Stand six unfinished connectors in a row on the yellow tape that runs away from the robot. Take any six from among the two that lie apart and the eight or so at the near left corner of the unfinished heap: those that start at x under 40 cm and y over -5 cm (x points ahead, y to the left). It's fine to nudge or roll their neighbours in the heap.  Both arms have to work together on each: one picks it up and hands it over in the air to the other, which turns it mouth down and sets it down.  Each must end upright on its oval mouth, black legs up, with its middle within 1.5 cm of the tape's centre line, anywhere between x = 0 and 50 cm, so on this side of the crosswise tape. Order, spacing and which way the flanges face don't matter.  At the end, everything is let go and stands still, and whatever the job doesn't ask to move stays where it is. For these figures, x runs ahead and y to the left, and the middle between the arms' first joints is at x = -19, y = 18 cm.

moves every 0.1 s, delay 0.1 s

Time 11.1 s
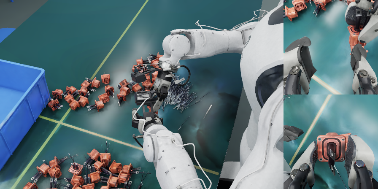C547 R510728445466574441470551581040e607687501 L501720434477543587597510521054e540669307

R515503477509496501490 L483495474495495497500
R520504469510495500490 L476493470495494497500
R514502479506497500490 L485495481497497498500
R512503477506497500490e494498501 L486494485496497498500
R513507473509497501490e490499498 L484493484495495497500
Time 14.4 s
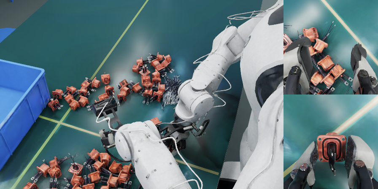C547 R523744410470594483451500587040e583684487 L477714407466571562588500548054e537657299

R502510498
R501508499e496497501
R501506498e494496501
R499503500
hold
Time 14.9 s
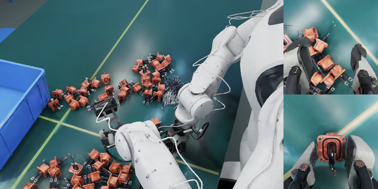C547 R524748409470594482451501587040e583684487 L477714407466571562588500548054e537657299

R500501499500500500514
R500500500500500500513
R501500500500500499508
hold
hold
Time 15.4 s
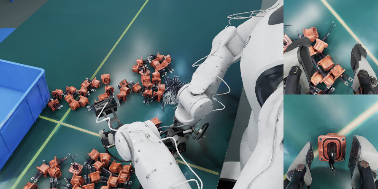C547 R524748409471594482451501587053e583684487 L477714407466571562588500548054e537657299

hold
R500489500
R500478500
R498466501501496501500
R498462503503492501500e477474512
R496467508505487501500e475469514
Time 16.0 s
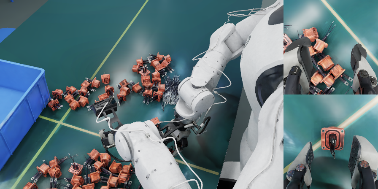C547 R524739409473595482448501585053e579680489 L477714407466571562588500548054e537657299

R494474514508483502500
R495486518509483501500
R496493518508484501500
R497499520508484500500e487472513
R497500520508484500500e486468513
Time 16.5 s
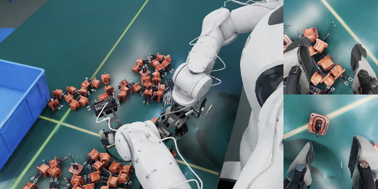C547 R523730416476596487425491566053e571668494 L477714407466571562588500548054e537657299

R493500522509484501500
R494501521509484501500
R496502520508484500500
R497502520508484500500e492475507
R496502521508485500500e491472507
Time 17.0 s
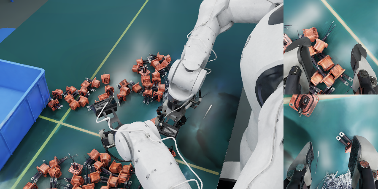C547 R522731425479598493409483538053e567658499 L477714407466571562588500548054e537657299

R494500522509484501500
R495501521508484500500
R496501520508484500500
R496502520508484500500e496480503
R496503519508485500500e496480502
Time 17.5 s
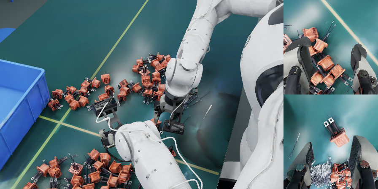C547 R520732434480598501402480507053e565648501 L477714407466571562588500548054e537657299

R496502513505491501500
R497504509504492501500
R498505509505490500500
R498505510505490499500
R498503506503494500500
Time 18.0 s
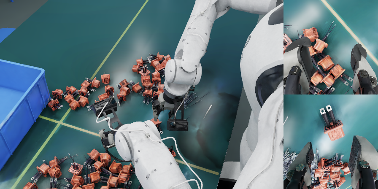C547 R518734441479597507403480485053e564643502 L477714407466571562588500548054e537657299

R499504504503494500500
R499506503504491500500e495493495
R498506504505489500500e495494495
R498503504504493500500
R499504501503494500500
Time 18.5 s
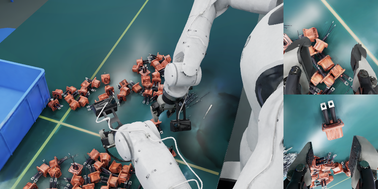C547 R517736443477597510406481470053e562641500 L477714407466571562588500548054e537657299

R499504500504491500500
R500503501503494500500
hold
hold
hold
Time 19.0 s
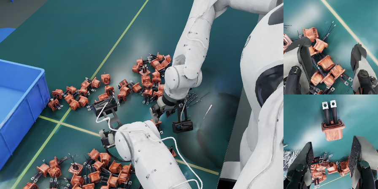C547 R517737443476596512409482461053e561641499 L477714407466571562588500548054e537657299

hold
R498508500499500499500
R495515501499501498500
R495523503
R495528503
R498524502
R500518502
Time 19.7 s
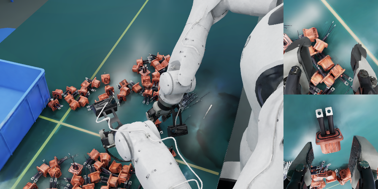C547 R514745444477597512409483462053e561645497 L477714407466571562588500548054e537657299

R501511500
R502507500
R501504499500500500471
R501502499500500500471
R502501499500500500482
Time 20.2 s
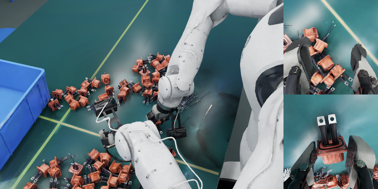C547 R513749444477597512409483462042e561647496 L477714407466571562588500548054e537657299

R502502500500500499482
R502502500500500499482
R502493499 L502500501502498497500
R502485500 L504501502504496494500
R498475499495502501490e508492516 L509503505506494492500
R495469499490505502490e513491523 L513505508508493490500
R495471499486508501490 L518506511509493489500
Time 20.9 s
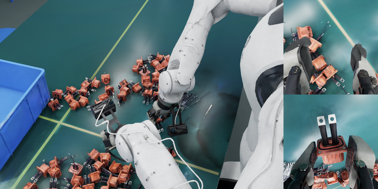C547 R514743444478597508408482465042e563645499 L479714408468570564584489554054e538658299

R494475497483508501490 L520506511508493490500
R492481498482509501490 L522506512508493490500
R491486498482509501490 L522506512509493490500
R491489498482509501490 L521507512509493489500
R493492497482509501490 L521507512509493489500
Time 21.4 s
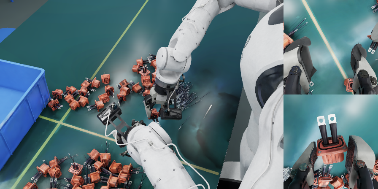C547 R510733442476595481405474486042e571644511 L489717414472565570571465561054e542663300

R494493497482510501490 L521506512509493490500
R494494498482510501490e521514513 L522507512508493489500
R494494498482509500490e521515511 L522507513508493489500
R493494497482509500490 L521505515509493490500
R492494499484509501490 L519504517508494490500
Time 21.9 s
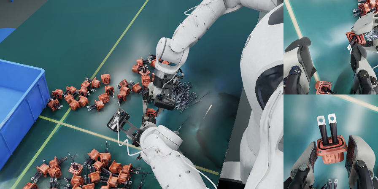C547 R507730440470585456405472511042e581649517 L499719421474559577555444562054e548669301

R494495499486508500490 L515503516506494491500
R496496500489506500490 L510502514505495494500e513515509
R497498501494503500490 L506502507503497497500e509510505
R498498500494503500490 L504501506503497496500
R497496499492504500490 L502500507504496495500
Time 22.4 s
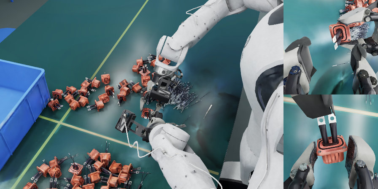C547 R505728439464574443407475526042e586652520 L505720428475555580543432560054e553676305

R498498500492505500490 L503500508504497496500
R498498501493504500490 L502501506503497496500
R499499500494503500490 L502501505503497497500
R497498500493504501490 L501501506503496496500
R498498500491505500490 L501501506504496494500
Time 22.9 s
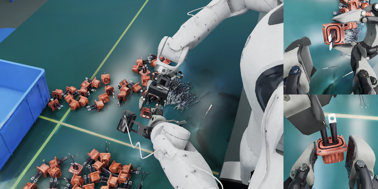C547 R504726439460566437409478535042e589654520 L506720431475552582534426557054e555678307

R499499501493504500490 L500500505503497496500
R499500501497502500490
hold
hold
hold
